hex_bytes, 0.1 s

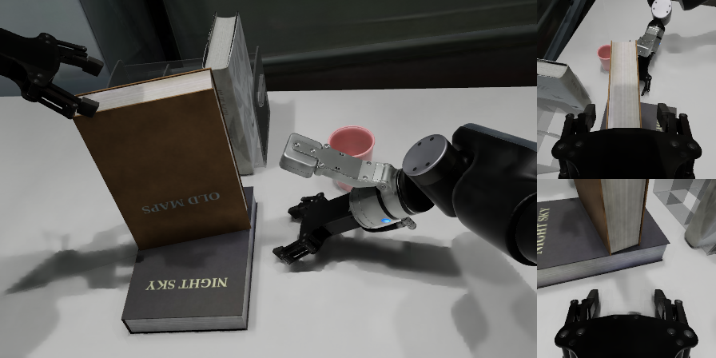R -67 656 525, -76 60 26, 31 -1 95, 67. L -255 361 520, 74 67 10, 12 2 -99, 67. Camera 675, -11 71 69, 99 15 0

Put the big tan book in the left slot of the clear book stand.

8027FA7FC7F38087F50167F27F77F28117FB80F000
